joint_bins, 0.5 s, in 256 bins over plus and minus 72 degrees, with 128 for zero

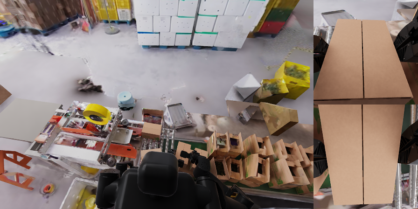R joints 7 -51 32 -130 40 58 53, 356 -273 254, 40 4 -92, 90 -22 38, 0. L joints -28 12 -85 -100 -52 62 -32, 388 -132 251, 63 -36 -69, -68 17 -71, 0. Camera -78 -1 1472, 63 4 -78, 8 -100 1

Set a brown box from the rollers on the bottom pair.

131 129 125 133 124 121 121 0 128 125 127 135 134 127 135 0
